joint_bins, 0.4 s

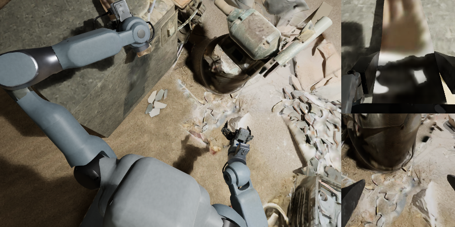R joints -86 38 19 137 59 -31 38, 420 -213 373, 81 12 -57, 15 -99 0, 101. L joints 100 40 -65 -102 -160 -8 -78, 561 462 604, 43 61 -67, 81 -59 -2, 66. Camera 115 6 1428, 20 9 -98, 42 -91 0

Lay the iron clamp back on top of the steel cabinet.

128 128 128 128 128 128 128 255 135 129 128 135 129 127 128 64
